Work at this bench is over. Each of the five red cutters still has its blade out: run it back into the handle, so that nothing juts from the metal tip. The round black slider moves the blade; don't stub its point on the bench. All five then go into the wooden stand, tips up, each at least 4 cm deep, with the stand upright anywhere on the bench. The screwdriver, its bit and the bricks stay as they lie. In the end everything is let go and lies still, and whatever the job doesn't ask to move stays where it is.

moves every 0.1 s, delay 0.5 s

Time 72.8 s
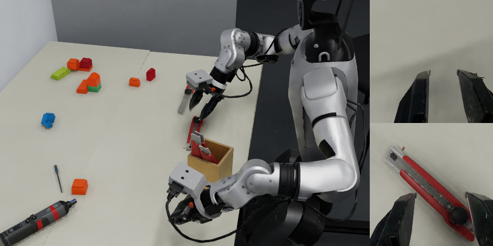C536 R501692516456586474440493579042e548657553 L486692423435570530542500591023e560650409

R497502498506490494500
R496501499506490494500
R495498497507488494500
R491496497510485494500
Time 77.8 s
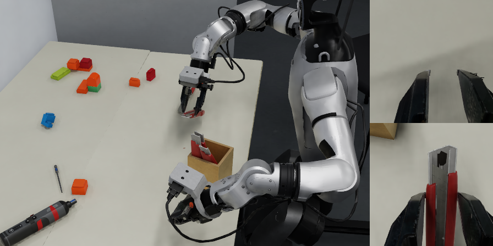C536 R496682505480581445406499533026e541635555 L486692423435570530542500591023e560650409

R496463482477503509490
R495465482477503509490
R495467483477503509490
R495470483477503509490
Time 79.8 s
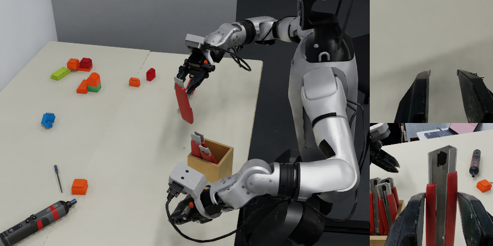C536 R491656490455522414412503547026e548648558 L486692423435570530542500591023e560650409

R520494480
R520494480499500501490
R521494478499500501490
R528492471498499501490
R524494467
R519497463500500501490
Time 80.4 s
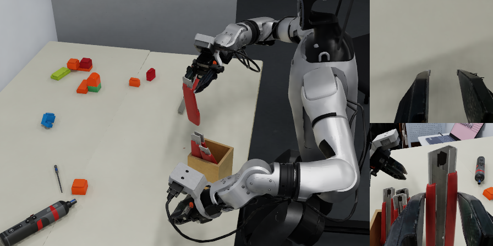C536 R498652483454519413412501547026e547648557 L486692423435570530542500591023e560650409

R511502475
R502509479
R496513478
R498522481
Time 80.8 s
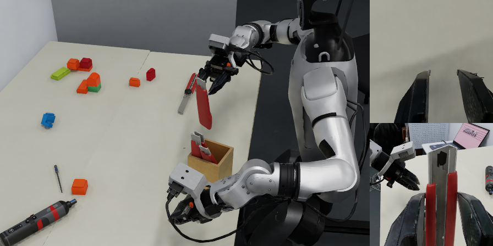C536 R505648474454515413412500547026e544650554 L486692423435570530542500591023e560650409

R498530494503502501490
R503535500503501501490
R508533498503499502490
R509534499503499503490
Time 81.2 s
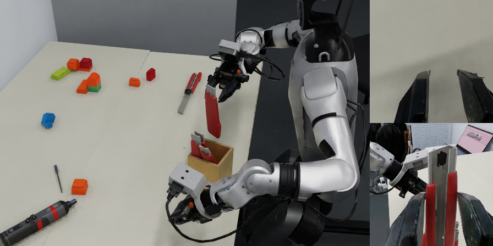C536 R508648463455514412411502545026e540652548 L486692423435570530542500591023e560650409

R510534499503499503490
R508522498502499503490
R506520498502499503490e511513498
R505520498
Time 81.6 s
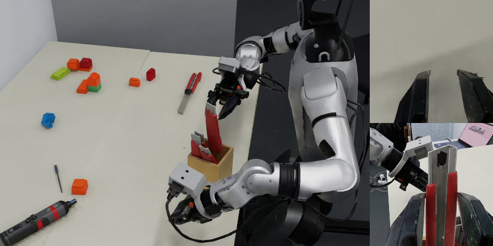C536 R508658462453517413412501548026e541657545 L486692423435570530542500591023e560650409

R505524499
R504520500503499501490
R503523499506499499490
R503526498509499497490
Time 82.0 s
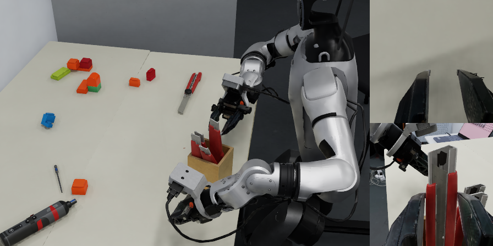C536 R510667462453516413412498548026e546662545 L486692423435570530542500591023e560650409

R502528498510499496490
R503530499511499496490
R503531499511500495490
R504533500511500495490
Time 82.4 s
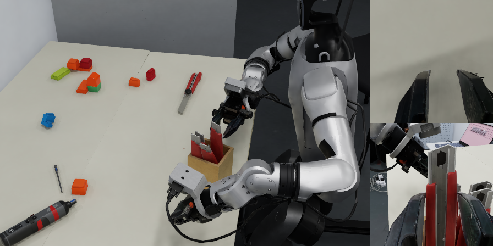C536 R511668461453511412412497547026e547664544 L486692423435570530542500591023e560650409

R504534501512500495490
R504533502512500495490
R505533503511500495490
R505532504511500495490
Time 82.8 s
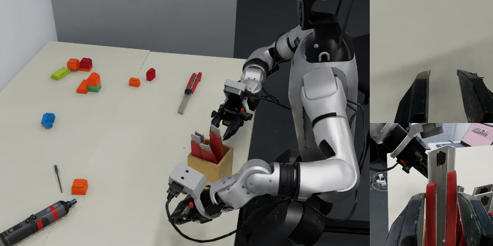C536 R510668460454512412411496546026e546664543 L486692423435570530542500591023e560650409

R505532504511499495490
R505532504511499495490
R505532504511500495490
R505532505511500495490
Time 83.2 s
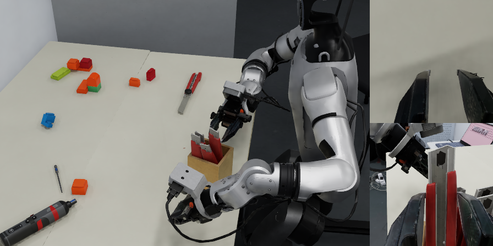C536 R510668459454513412411496546026e546665542 L486692423435570530542500591023e560650409

R505532505511500495490
R504513503505500498490
R502494502499500500490
R504494504
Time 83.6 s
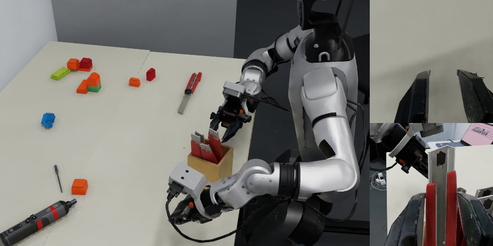C536 R510668459454513412411496546026e546664543 L486692423435570530542500591023e560650409

R504493506
R505496504
R507500501
R507507499
R506512499
R505516498
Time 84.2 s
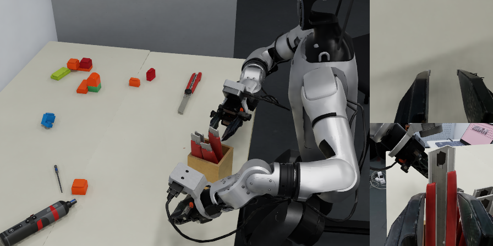C536 R509667461453514413412496547026e546664543 L486692423435570530542500591023e560650409

R504516497
R504515497
R505511496
R505513496503498499490
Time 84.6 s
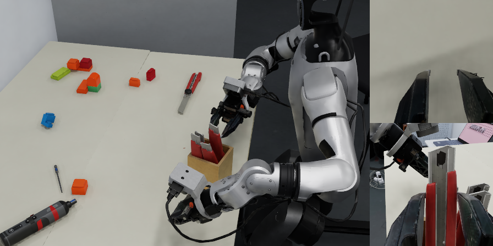C536 R510669462452514413412497548026e547664544 L486692423435570530542500591023e560650409

R505516497504498498490
R505519497504498498490
R505521497505498498490
R505521497505499498490
